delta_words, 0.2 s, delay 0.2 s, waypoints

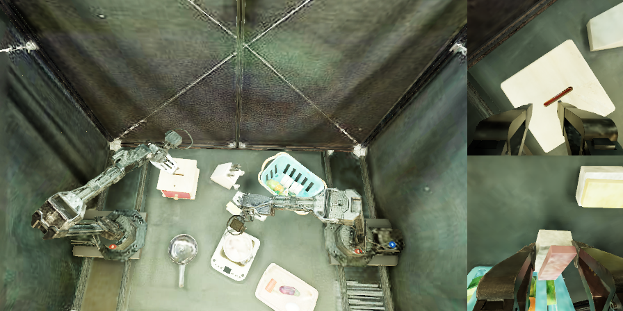R 88 1200 327, 14 98 13, -80 4 59, 38. L -255 1076 472, 17 96 22, 78 0 -63, 29. Camera 1259, 0 90 43, 100 0 0

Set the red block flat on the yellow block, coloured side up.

R left 10 up 10 near 8 tipnear 1 ccw 18 tipleft 3 close 38 L left 1 up 1 cw 1 open 1
